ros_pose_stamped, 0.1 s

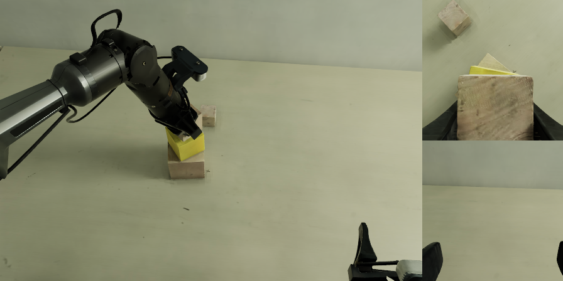R 179 -312 200, 98 -3 -22, -2 -100 8, 100. L 373 56 180, 23 -23 -95, -68 -73 1, 49. Camera -11 -45 702, 55 6 -83, 11 -99 0
right_pose: {position: {x: 0.1791, y: -0.3116, z: 0.1997}, orientation: {x: 0.779, y: 0.017, z: 0.625, w: 0.035}}
right_gripper: {position: 0.0998}
left_pose: {position: {x: 0.3728, y: 0.0558, z: 0.1799}, orientation: {x: 0.919, y: -0.359, z: 0.151, w: 0.067}}
left_gripper: {position: 0.0492}

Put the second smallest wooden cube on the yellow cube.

right_pose: {position: {x: 0.1791, y: -0.3117, z: 0.1998}, orientation: {x: 0.779, y: 0.017, z: 0.626, w: 0.035}}
left_pose: {position: {x: 0.3727, y: 0.0558, z: 0.1740}, orientation: {x: 0.919, y: -0.359, z: 0.153, w: 0.062}}
left_gripper: {position: 0.0075}
